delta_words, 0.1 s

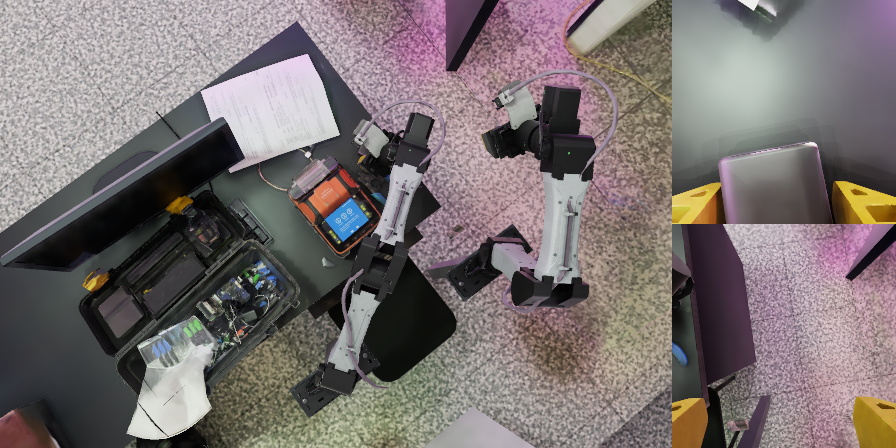R 343 1155 325, -24 87 42, 87 0 49, 64. L 86 1415 337, -46 83 31, 55 0 83, 46. Camera 1429, 0 99 11, 100 0 0

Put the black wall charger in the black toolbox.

R close 1 L up 3 away 1 tipaway 0 close 13
